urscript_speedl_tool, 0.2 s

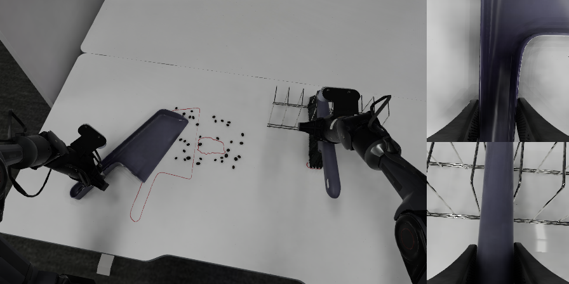R 284 725 440, 6 85 52, 99 0 -11, 29. L -307 801 351, 14 97 18, 78 0 -63, 30. Camera 822, 0 87 49, 100 0 0

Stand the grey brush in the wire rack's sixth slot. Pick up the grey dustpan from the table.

speedl(in_tool([0.004, 0.002, -0.010, -0.01, 0.00, 0.04]), a=5) # right
rq_move(255) # right
speedl(in_tool([0.003, 0.000, -0.008, 0.02, -0.01, -0.01]), a=5) # left
rq_move(255) # left
